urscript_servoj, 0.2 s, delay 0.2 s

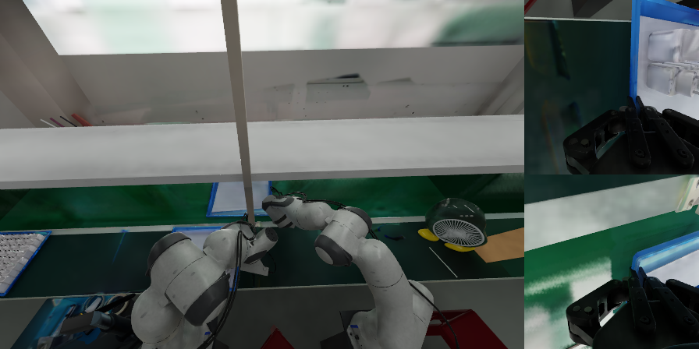R joints 44 44 -7 -101 85 177 -37, 629 -6 38, 45 35 -82, 4 91 41, 7. L joints -87 15 42 -147 14 136 -54, 301 195 48, -2 49 -87, 7 87 49, 7. Camera -100 75 1142, 69 -2 -72, -3 -100 -1
servoj([0.7666, 0.7703, -0.1222, -1.7696, 1.4914, 3.0947, -0.6449]) # right
rq_move(235) # right
servoj([-1.5194, 0.2585, 0.7370, -2.5615, 0.2463, 2.3778, -0.9361]) # left
rq_move(236) # left

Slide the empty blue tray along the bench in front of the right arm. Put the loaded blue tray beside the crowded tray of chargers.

servoj([0.6993, 0.7220, -0.0985, -1.8235, 1.6603, 3.0862, -0.8563]) # right
rq_move(255) # right
servoj([-1.5038, 0.2102, 0.8132, -2.6084, 0.3294, 2.3856, -0.9343]) # left
rq_move(254) # left
